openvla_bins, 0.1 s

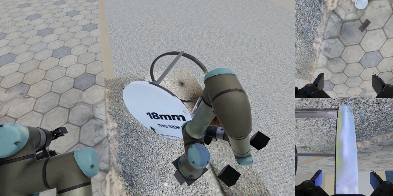R 326 210 1070, -77 -9 64, -53 65 -55, 88. L -408 174 625, -27 25 93, -84 41 -36, 88. Camera 1321, 0 -63 -77

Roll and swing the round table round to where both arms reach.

125 128 129 128 128 128 219 128 128 128 128 128 128 255
